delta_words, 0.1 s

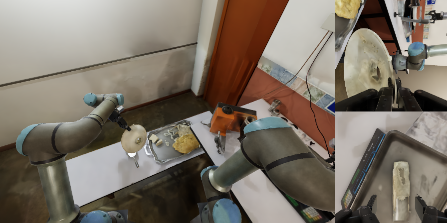R 783 740 260, 0 100 0, 63 0 78, 64. L -278 796 536, 76 32 -56, 26 -95 -19, 6. Camera 1173, -2 76 65, 100 2 0

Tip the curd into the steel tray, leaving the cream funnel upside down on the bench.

R right 0 close 1 L left 7 up 5 near 3 ccw 1 tipright 1 close 6
